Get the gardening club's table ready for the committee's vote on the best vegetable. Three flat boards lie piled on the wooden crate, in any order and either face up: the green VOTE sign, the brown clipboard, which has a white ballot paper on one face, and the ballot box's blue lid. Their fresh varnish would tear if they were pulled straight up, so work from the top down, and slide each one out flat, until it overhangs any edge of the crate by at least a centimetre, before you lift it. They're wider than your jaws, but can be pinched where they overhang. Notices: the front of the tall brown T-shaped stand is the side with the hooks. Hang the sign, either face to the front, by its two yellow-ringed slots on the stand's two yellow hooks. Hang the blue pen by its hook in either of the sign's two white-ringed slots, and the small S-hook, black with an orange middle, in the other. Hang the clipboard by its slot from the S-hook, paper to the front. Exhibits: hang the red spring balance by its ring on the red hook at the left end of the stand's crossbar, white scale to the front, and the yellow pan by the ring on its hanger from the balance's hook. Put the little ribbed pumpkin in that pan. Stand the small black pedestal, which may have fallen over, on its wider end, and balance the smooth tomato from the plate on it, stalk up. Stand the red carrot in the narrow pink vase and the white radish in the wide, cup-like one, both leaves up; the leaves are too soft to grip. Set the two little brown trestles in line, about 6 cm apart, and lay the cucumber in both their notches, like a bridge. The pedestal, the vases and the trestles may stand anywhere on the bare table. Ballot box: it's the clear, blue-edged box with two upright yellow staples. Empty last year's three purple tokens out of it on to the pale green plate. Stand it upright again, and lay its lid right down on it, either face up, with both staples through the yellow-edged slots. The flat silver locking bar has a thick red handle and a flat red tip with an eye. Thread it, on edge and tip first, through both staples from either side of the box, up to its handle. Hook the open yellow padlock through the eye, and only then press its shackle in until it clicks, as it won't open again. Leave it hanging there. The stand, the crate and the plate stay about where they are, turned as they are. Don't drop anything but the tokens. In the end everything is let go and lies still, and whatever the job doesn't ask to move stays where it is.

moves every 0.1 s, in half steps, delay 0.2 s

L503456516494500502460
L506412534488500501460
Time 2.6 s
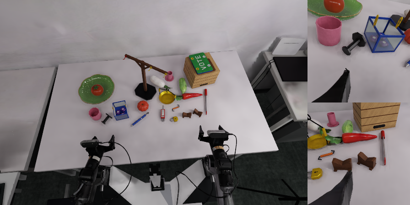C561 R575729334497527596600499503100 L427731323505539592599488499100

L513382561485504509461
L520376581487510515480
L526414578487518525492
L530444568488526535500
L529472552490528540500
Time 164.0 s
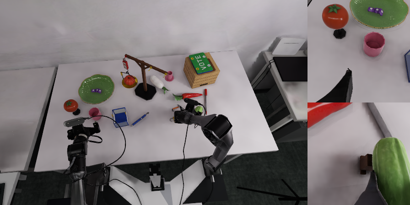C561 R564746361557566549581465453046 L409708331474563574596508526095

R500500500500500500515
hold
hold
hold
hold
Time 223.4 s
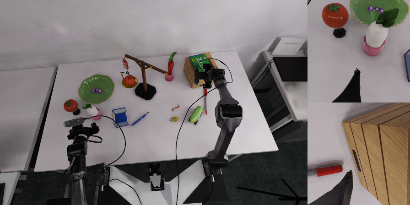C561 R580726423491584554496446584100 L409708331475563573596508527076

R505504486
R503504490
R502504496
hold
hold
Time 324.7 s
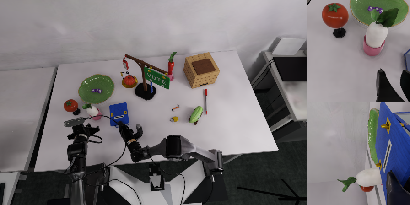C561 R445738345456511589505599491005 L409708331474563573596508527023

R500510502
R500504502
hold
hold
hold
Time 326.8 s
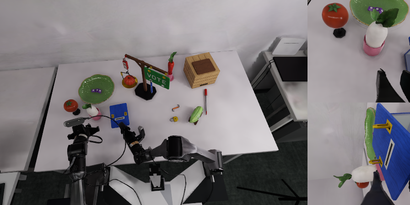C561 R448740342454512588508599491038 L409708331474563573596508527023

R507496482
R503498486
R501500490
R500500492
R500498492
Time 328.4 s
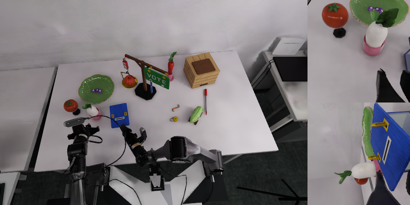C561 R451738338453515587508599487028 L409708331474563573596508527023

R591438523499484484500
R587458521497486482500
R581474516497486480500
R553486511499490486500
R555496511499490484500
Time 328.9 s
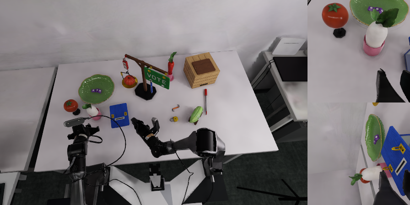C561 R469723342447522582517597485023 L409708331474563573596508527023

R563502512497488480500
R581504514495486474500
R555504511497488480500
R556510509497486476500
R565516512496484472500
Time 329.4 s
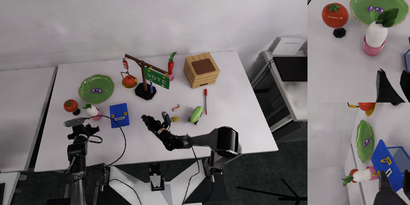C561 R483721344444532577529594483023 L409708331474563573596508527023

R565518512496484472500
R567524514494482468500
R571526516494478462500
R575526522494474458500
R575526526494472456500
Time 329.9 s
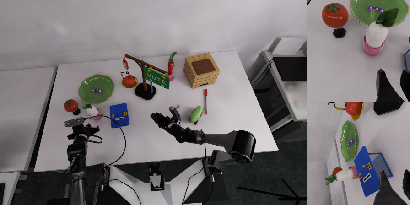C561 R497723347444545569547587482023 L409708331474563573596508527023

R572522536494472458500
R570516546496472460500
R552510539498478470500
R552512541495484474500
R557520547495486474500
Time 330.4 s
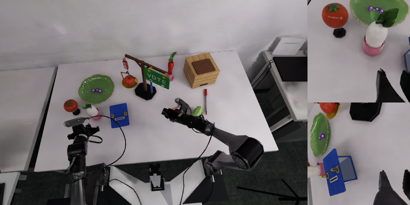C561 R514726354447563558571570489023 L409708331474563573596508527023

R567522554496486470500
R571522554494488470500
R575524554494490470500
R577526554494492472500
R556522537495494480500
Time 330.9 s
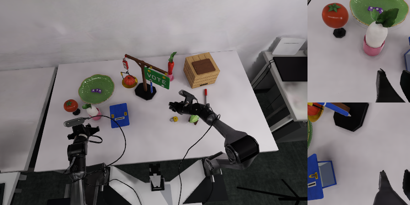C561 R526728363454572552583556495023 L409708331474563573596508527023

R556522535495496480500
R564524540495498480500
R577528548493498476500
R558524535495498482500
R560524531495500482500
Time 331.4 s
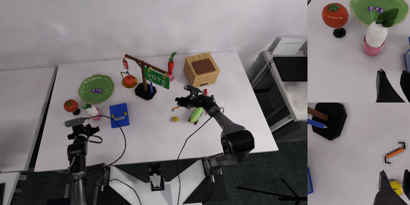C561 R539730372463579548590544496023 L409708331474563573596508527023

R568526534495500480500
R580530540493502478500
R560524531495500484500
R563526527495500484500
R570528530495502482500
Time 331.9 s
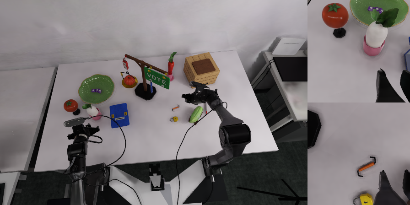C561 R552734378474585546595532496023 L409708331474563573596508527023

R582532537493502478500
R565526528495502482500
R565526526495502482500
R573528526495502482500
R580530530495504480500
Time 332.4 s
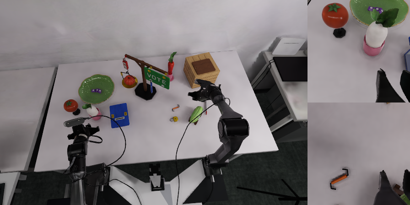C561 R563737384483588545598522495023 L409708331474563573596508527023

R565526524497504484500
R557524519497502484500
R551522519499502486500
R551520521499504488500
R545518520501504490500
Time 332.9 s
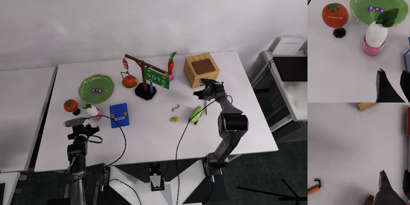C561 R575741388494590543599510494023 L409708331474563573596508527023

R539514518500504492500
R533512516500504492500
R529512516500504492500
R527512516500504494500
R527512516502504494500
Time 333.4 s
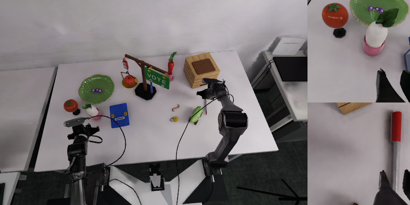C561 R582743390499591542600504494023 L409708331474563573596508527023

R527510516502504494500
R523508513502504496500
R517508511
R514506509
R512506509
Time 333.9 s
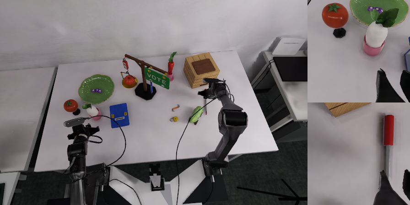C561 R584744391502591542600501494023 L409708331474563573596508527023

R510506509
R510506509
R510504507
R506502504
R504500502
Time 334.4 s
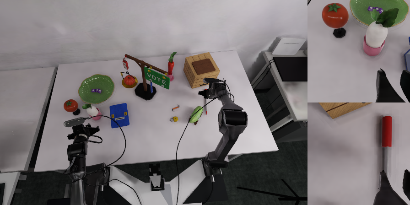C561 R585745391502591542600500493023 L409708331474563573596508527023

hold
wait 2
R500522508
R501538514
R501542514
R501538512
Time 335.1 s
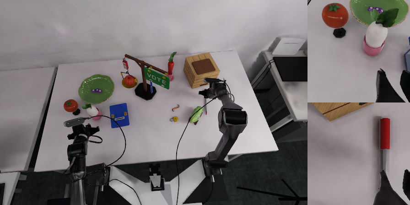C561 R586746392503590542600500492023 L409708331474563573596508527023

R501532512
R501528510
R502522508
R500514506
R500512506
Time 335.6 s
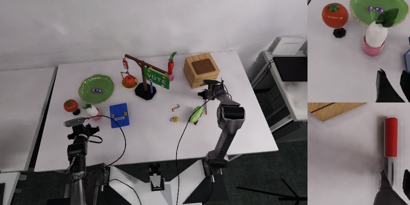C561 R586754395503591542600500492023 L409708331474563573596508527023

R500514506
R500516506
R500514506
R500508504
hold
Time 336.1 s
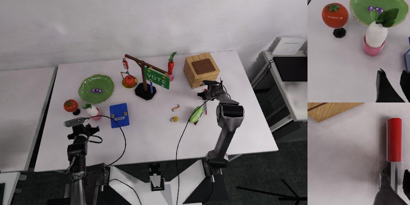C561 R587757396503591542600500492023 L409708331474563573596508527023

R500500500500500500477
R500500500500500500477
R500500500500500500491
hold
hold
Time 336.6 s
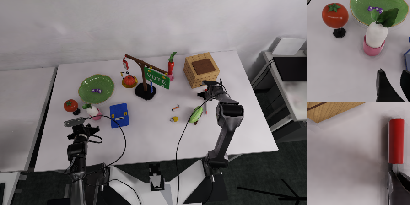C561 R587758396503591542600500492003 L409708331474563573596508527023

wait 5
R500482500 L519502515499500484517
R498466500 L537504528498498468517
R494440496 L554506537499496454509
R490418491500498500499 L560504539497494450500
R477410477500494500499 L556502535497494454500
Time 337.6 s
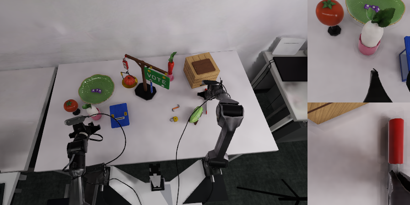C561 R587756397503591542600500492003 L412709333480566572596500527039

R466414464500490500499 L550500533496494460500
R458422454498486500499 L546502529494494464500
R453432445498484502499 L545502524494494466500
R451438439496482502499 L545502524494494468500
R449442435496480502499 L545502522492494467500
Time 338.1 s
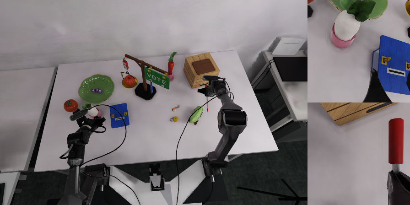C561 R583740393502590544600500496003 L422710340497572570592474531039

R457458450498484504499 L533500516493496476500
R455460447498484504499 L533500516493496476500
R451458443498482504499 L537502516491496473500
R444452433496478504499 L543502518490494469500
R455462445496482504499 L535502512491496475500
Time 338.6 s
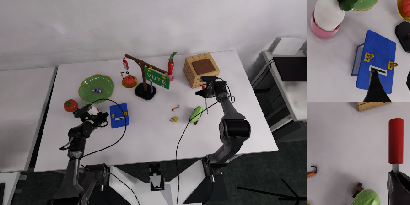C561 R576730384497590543600500506003 L429710344508574566585460535039

R453466445496478504499 L535502512491494475500
R447466441498474504499 L539502512489494475500
R438462432498470506499 L545502515488494471500
R451470445498478506499 L535502512489496477500
R447472447498474506499 L539502512487496475500
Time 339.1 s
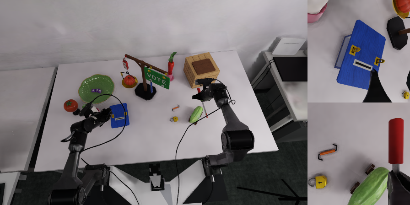C561 R568721375490590542598502520003 L436711348518576562575449541039

R439472445498468504499 L545502513485494473500
R433470444498466504499 L549502515486492471500
R425472448498462506499 L555504515482492467500
R421474452498458508499 L561504517480490465500
R432476462500464506499 L551502513484492471500
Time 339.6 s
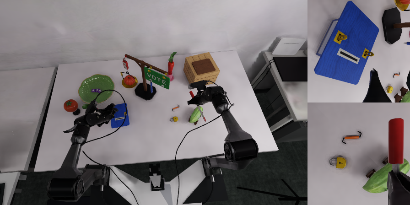C561 R557715366480590539593504538003 L443712351529578556564441549039

R427478472500462506499 L553502513482492471500
R419480480500460506499 L557502513480492469500
R429484482500466506499 L549502511481494473500
R423494488498466506499 L552502509479492473500
R416500491498464506499 L554502509479492473500
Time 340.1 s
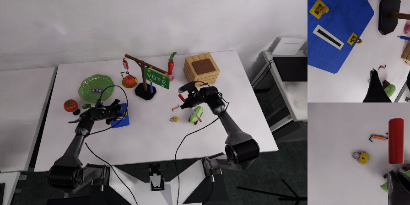C561 R544711363468589534580506559003 L453713355541577549549437560039

R418502494498464506499 L552502507479492475500
R414504495500464508499 L536500502485496483500
R410508497500466508499 L520498499493498490500
R404510501500464508499 L510498497496500496500
R430506500500476506499 L506498496
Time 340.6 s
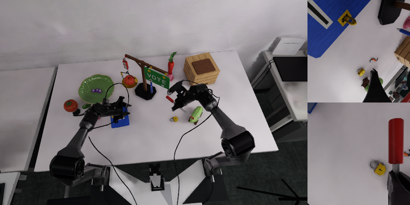C561 R529712363459588525565508576003 L461714358549576543536438570039

R430508498502476506499 L506498496
R422512498502474506499 L504498496
R408516497502470508499 L504500496
R428512496500476506499
R428514492500478506499
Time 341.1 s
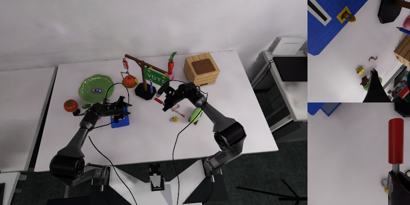C561 R514715365453587517550510586003 L462714358550576542535438570039

R422516490502476506499
R413520487502474508499
R429518488500478508499
R439514487500480506499
R445512485500482506499
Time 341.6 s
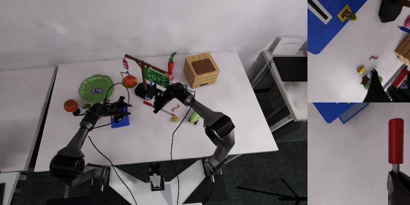C561 R499720365449586510536510593003 L462714357550576541536438570039

R449510483500484506499
R455508483500486506499
R463504484500488504499
R467502486500490504499
R471502488500492504499
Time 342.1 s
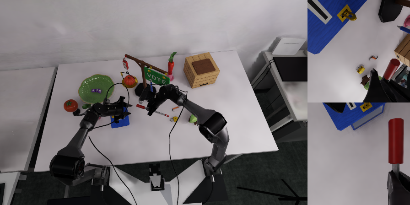C561 R490724364447585505526511596003 L462714357550576541536438570039

R473502488500492504499
R475502489500492504499
R475500487500492504499
R479500489500494504499
R483496489500494504499
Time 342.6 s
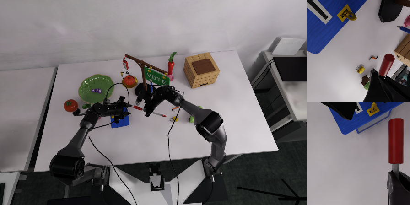C561 R486725363447584503523511597003 L462714357550576541536438570039

R486496491500496504499
R488494491
R490494491
R490494491
R492496494
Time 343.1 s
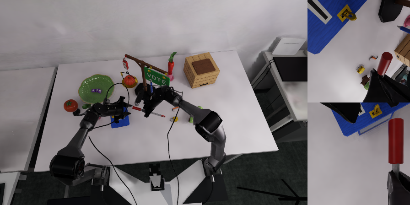C561 R485726363446584502521511597003 L462714357550576541536438570039

R494496496
R498498498
hold
hold
hold
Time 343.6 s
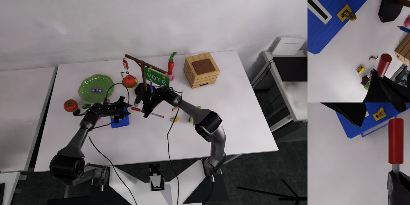C561 R484725362445583501520511597003 L462714357550576541536438570039

L510512509
L515524513498498498500
L515522515
L511520517
L511522513
L509522513
L506518508
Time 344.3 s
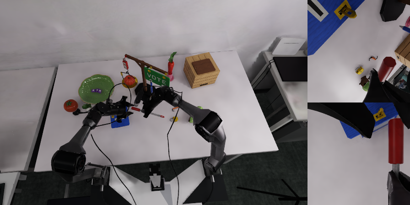C561 R484725362445583502520511597003 L466717359551576541534439572039

L504516506
L504516506
L506518506
L506520506
L504518506
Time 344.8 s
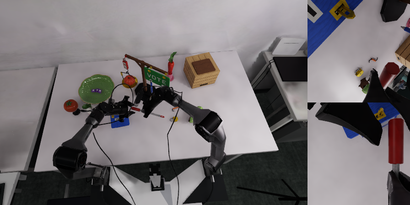C561 R484725362445583501520511597003 L468719361551576541533439572039

L500514504
L498510502
L496506500
L496506500
L496506498500500502461
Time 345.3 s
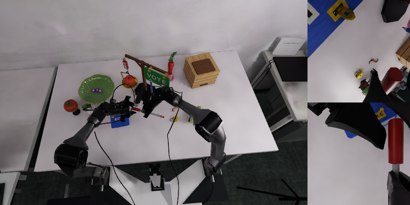C561 R484725362445583501520511597003 L469721362551576541533439572039

L496506498500500502461
L496506500502500502475
L498502502502500502485
L498502502502500502485
L496502502502500502485
